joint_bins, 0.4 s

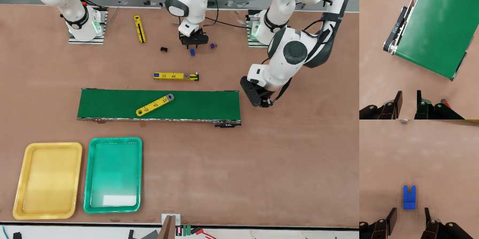R joints 91 34 -12 -110 10 141 68, 102 90 36, 0 -1 -100, 10 -99 1, 47. L joints -38 2 20 -134 -1 136 47, 479 358 163, 0 0 -100, -91 -41 0, 27. Camera 865 19 1036, -32 1 -95, -1 100 1

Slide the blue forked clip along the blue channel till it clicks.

127 132 129 129 129 132 127 134 128 128 128 128 128 128 128 77
